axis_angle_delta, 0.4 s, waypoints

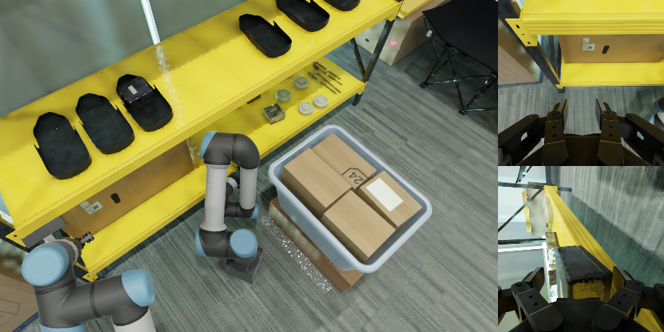R 161 -677 31, -15 -94 -31, 5 31 -95, 83. L 370 72 618, 43 -24 -87, -49 -87 0, 35. Camera -183 142 1503, 19 -48 -86, -93 -38 0

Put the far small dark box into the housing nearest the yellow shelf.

right position: 0.0 -0.1 1.0; rotation: 0.93 0.37 0.06 0.5; gripper: 3.4
left position: 0.0 0.0 0.0; rotation: 0.84 -0.09 -0.54 0.1; gripper: 3.5
